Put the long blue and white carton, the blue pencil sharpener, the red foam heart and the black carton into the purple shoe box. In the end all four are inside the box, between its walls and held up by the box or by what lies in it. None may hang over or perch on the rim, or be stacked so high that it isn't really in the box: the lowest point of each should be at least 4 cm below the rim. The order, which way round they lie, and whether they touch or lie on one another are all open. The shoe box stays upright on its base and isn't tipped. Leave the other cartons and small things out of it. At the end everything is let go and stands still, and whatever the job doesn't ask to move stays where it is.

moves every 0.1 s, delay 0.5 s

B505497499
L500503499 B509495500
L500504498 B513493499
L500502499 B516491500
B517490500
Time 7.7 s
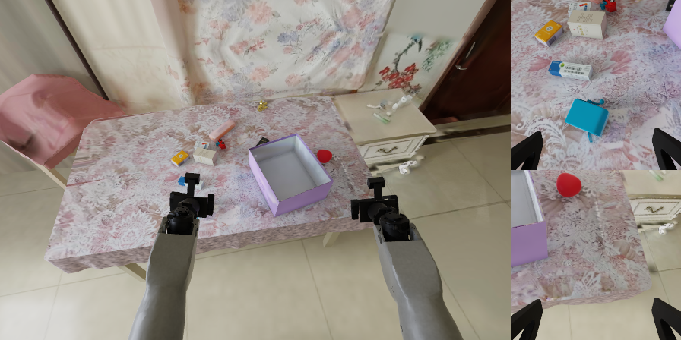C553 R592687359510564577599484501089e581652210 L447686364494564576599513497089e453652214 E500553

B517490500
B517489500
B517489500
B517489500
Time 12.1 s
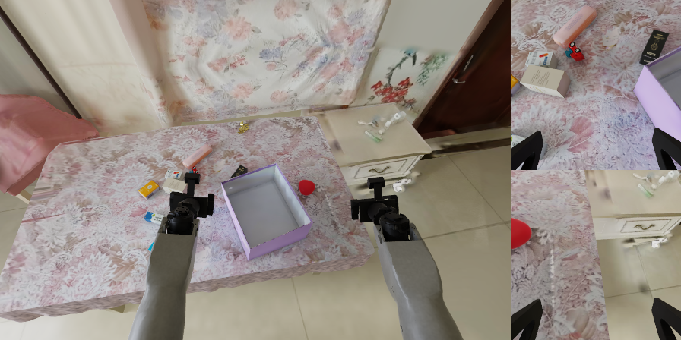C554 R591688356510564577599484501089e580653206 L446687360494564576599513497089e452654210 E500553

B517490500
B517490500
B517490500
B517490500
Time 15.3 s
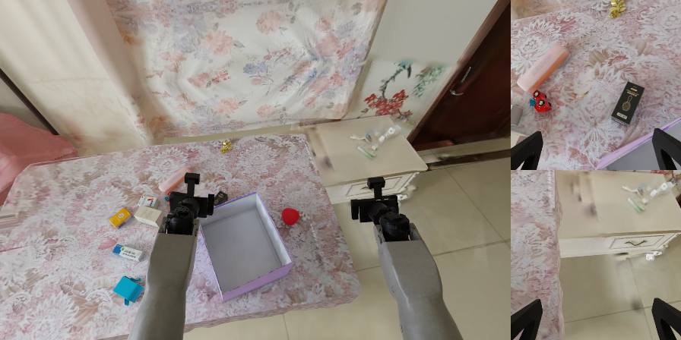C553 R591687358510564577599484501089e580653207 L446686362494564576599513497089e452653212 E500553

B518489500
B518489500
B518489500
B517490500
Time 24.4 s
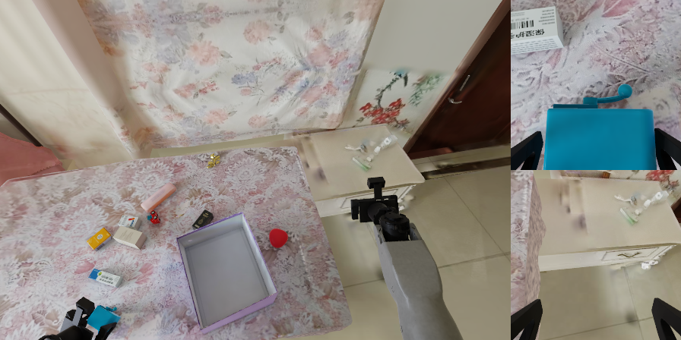C553 R594689360511564576599484500089e581654210 L379731280523582552592500460089e420636172 E500553

L500501500500500500485
L500501500500500501492
L501491500500500501492
L502481500500500500492
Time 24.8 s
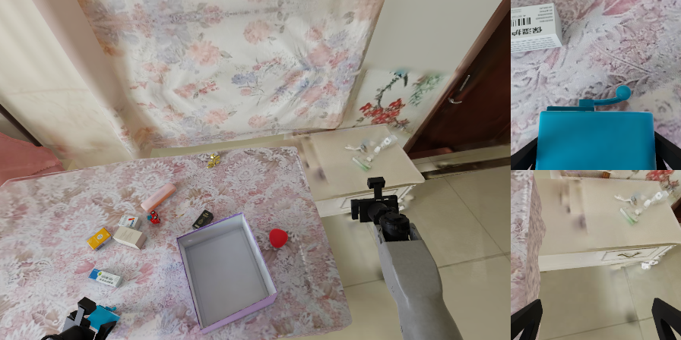C553 R594689360511564576599484500089e581654210 L379732281523582553592500460074e421637172 E500553

L509466503
L512457504
L521455507500501501490
L529460507500502500490
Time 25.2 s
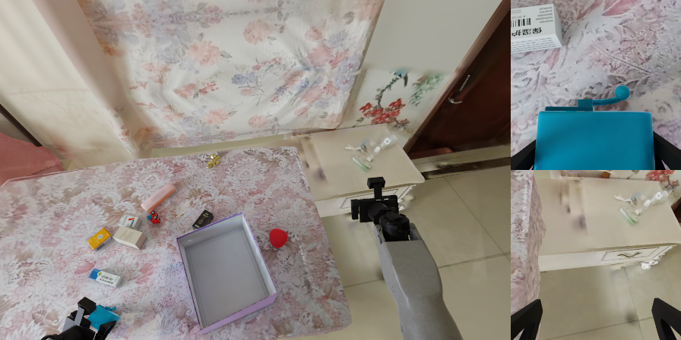C553 R594689360511564576599484500089e581654210 L379732281523582553592500461074e421636171 E500553

L530468507500504500490
L529474507500504500490
L527479507500505500490
L531480508500506499490
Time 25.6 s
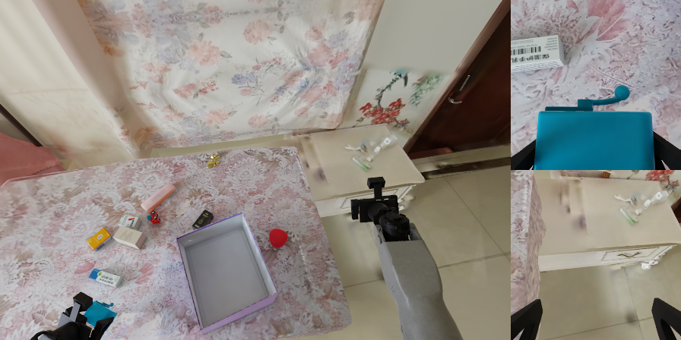C553 R594689360511564576599484500089e581654210 L384717283522582553592500461074e421634166 E500553

L532484509500507500490
L532485510500508500490e503502501
L532486510500508500490e503503503
L532487511500507500490
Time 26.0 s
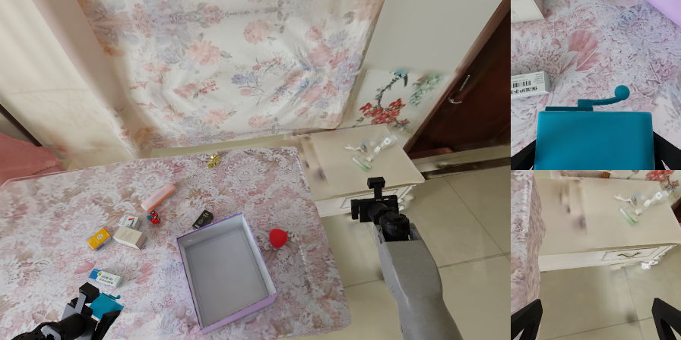C553 R594689360511564576599484500089e581654210 L393707285525582552590500457074e422632162 E500553

L534488513501507500490
L534490512501507500490
L532490512501507500490
L532491513500508501490
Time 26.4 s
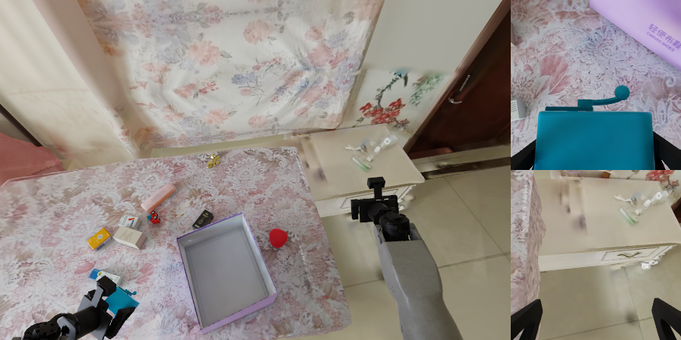C553 R594689360511564576599484500089e581654210 L408701287531582547585498447074e423631161 E500553

L533492513500508501490
L533492514501508500490
L532492513501508500490
L532494512501508501490
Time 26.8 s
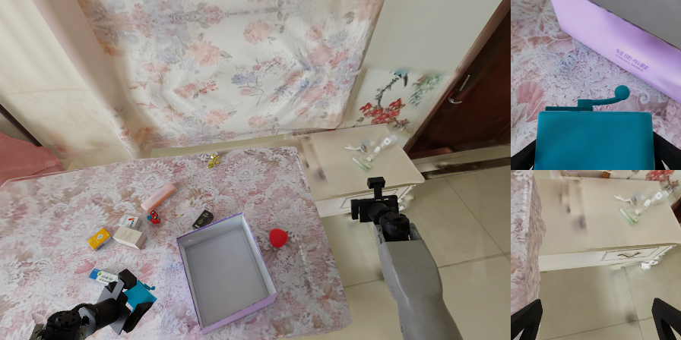C553 R594689360511564576599484500089e581654210 L422698291536582545580498440074e423632162 E500553

L533494513501508501490
L532494513501508501490
L532494513501508501490
L532494513501508501490
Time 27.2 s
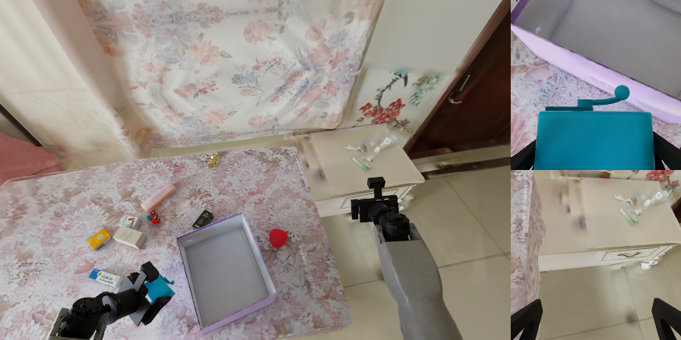C553 R594689360511564576599484500089e581654210 L435696294541582541573497432074e422634166 E500553

L532496513501508501490
L532496513501508501490
L532497513501508501490
L532498514501508501490
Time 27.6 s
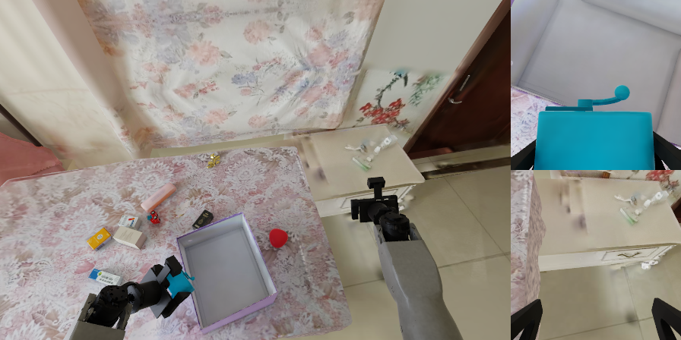C553 R594689360511564576599484500089e581654210 L448695297544582537566498425074e421636170 E500553

L532499513501508501490
L531500513501508501490
L530503512501507501490
L530506512500506501490
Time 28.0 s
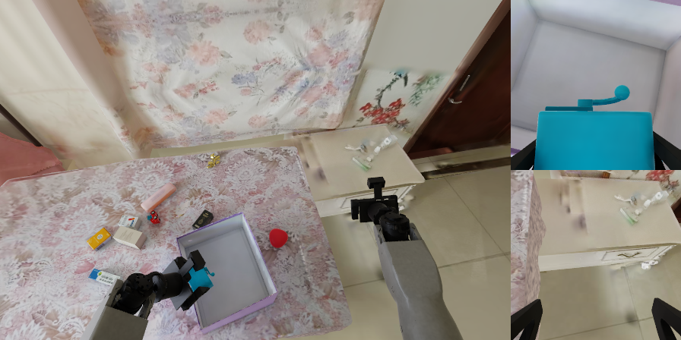C553 R594689360511564576599484500089e581654210 L463694301548582532557499418074e421639177 E500553

L529510511500505501490
L529514511501505501490
L523522507501504500490
L516529503
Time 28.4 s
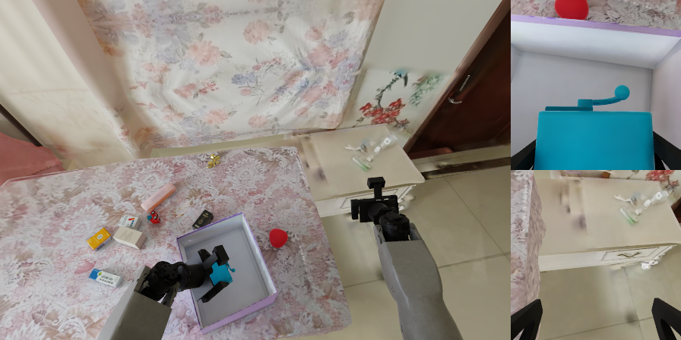C553 R594689360511564576599484500089e581654210 L476694305551581528548500412074e422642184 E500553

L508534501
L506535500e507503506
L506536499e506503507
L505532500
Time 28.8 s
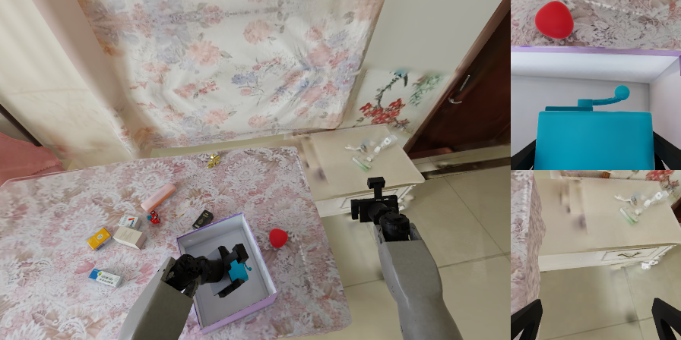C553 R594689360511564576599484500089e581654210 L489701307552582523540500408074e425645192 E500553

L501520502
L502516503
L502515503
L502516502
